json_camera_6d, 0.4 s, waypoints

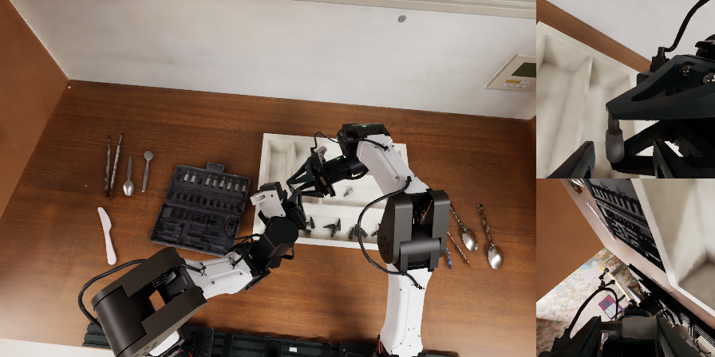R 65 21 776, -89 37 26, 45 74 50, 34. L 59 39 767, 32 -69 65, 82 -14 -55, 36. Camera 845, 2 -43 -90
{"right": {"position": [0.065, 0.021, 0.776], "rotation": [-0.001, -0.566, 0.825, 0.453, 0.735, 0.505], "gripper": 0.034}, "left": {"position": [0.059, 0.039, 0.767], "rotation": [-0.472, -0.709, -0.523, 0.823, -0.141, -0.551], "gripper": 0.036}}

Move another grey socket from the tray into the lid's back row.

{"right": {"position": [0.065, 0.021, 0.776], "rotation": [-0.001, -0.565, 0.825, 0.453, 0.735, 0.504], "gripper": 0.027}, "left": {"position": [0.056, 0.030, 0.775], "rotation": [-0.471, -0.701, -0.536, 0.830, -0.147, -0.538], "gripper": 0.036}}
